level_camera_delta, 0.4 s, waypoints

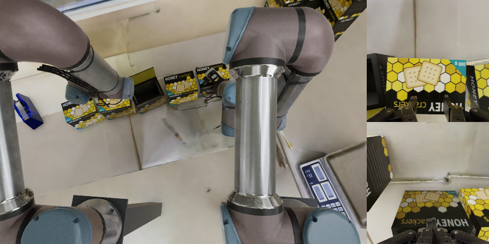R 120 1024 486, -11 87 49, -98 0 -21, 0. L -368 1009 460, 0 100 0, -97 0 -24, 43. Camera 1160, -3 95 30, 100 3 0

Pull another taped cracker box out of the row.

R498504510500500500500 L492504536482500496501
